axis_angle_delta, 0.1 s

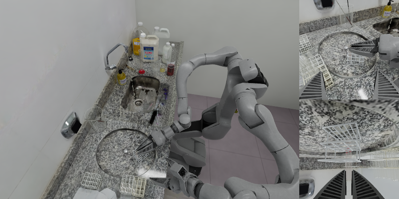R 499 370 247, 74 60 -29, -63 77 0, 13. L 360 467 319, 67 -38 -64, -50 -87 0, 118. Camera 360 724 1153, 13 -64 -75, -98 -20 0

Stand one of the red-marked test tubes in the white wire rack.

right position: -0.1 0.0 -0.2; rotation: -0.06 0.14 0.99 0.4; gripper: 2.7
left position: 0.0 0.0 0.0; gripper: 12.0
